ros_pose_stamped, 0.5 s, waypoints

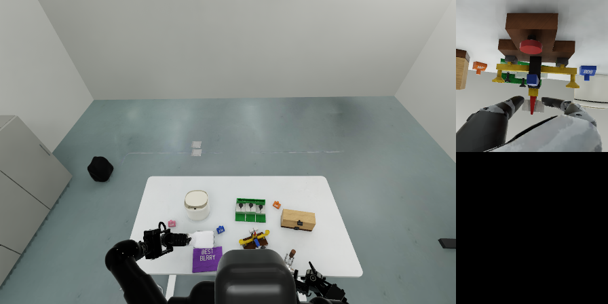R 300 -105 57, 86 15 -48, -22 97 -8, 23, tips -25 136 200, -32 176 214, -39 127 163, -60 130 156, -81 134 150. L 344 158 -26, 1 0 -100, 4 -100 0, 58, tips 28 104 189, 28 195 198, 37 127 148, 58 132 141, 79 136 135. Camera -72 22 1126, 69 1 -73, -2 -100 -3
right_pose: {position: {x: 0.2999, y: -0.1046, z: 0.0570}, orientation: {x: -0.114, y: 0.853, z: 0.022, w: 0.509}}
right_gripper: {position: 0.0226}
right_thumb: {thumb_x: -0.0248, thumb_y: 0.1361, thumb_z: 0.2001}
right_index: {index_x: -0.0323, index_y: 0.1761, index_z: 0.2140}
right_middle: {middle_x: -0.0389, middle_y: 0.1275, middle_z: 0.1630}
right_ring: {ring_x: -0.0602, ring_y: 0.1302, ring_z: 0.1560}
right_little: {little_x: -0.0815, little_y: 0.1337, little_z: 0.1501}
left_pose: {position: {x: 0.3439, y: 0.1577, z: -0.0260}, orientation: {x: 1.000, y: 0.021, z: 0.003, w: 0.002}}
left_gripper: {position: 0.0576}
left_thumb: {thumb_x: 0.0277, thumb_y: 0.1042, thumb_z: 0.1892}
left_index: {index_x: 0.0282, index_y: 0.1947, index_z: 0.1979}
left_middle: {middle_x: 0.0369, middle_y: 0.1269, middle_z: 0.1481}
left_ring: {ring_x: 0.0584, ring_y: 0.1319, ring_z: 0.1414}
left_little: {little_x: 0.0795, little_y: 0.1359, little_z: 0.1348}

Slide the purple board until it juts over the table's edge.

right_pose: {position: {x: 0.3001, y: -0.1048, z: 0.0570}, orientation: {x: -0.113, y: 0.853, z: 0.022, w: 0.509}}
right_gripper: {position: 0.0274}
right_thumb: {thumb_x: -0.0248, thumb_y: 0.1365, thumb_z: 0.1999}
right_index: {index_x: -0.0323, index_y: 0.1758, index_z: 0.2140}
left_pose: {position: {x: 0.3253, y: 0.1573, z: -0.0254}, orientation: {x: 1.000, y: 0.021, z: 0.002, w: 0.001}}
left_gripper: {position: 0.0626}
left_thumb: {thumb_x: 0.0277, thumb_y: 0.1044, thumb_z: 0.1892}
left_index: {index_x: 0.0283, index_y: 0.1940, index_z: 0.1981}
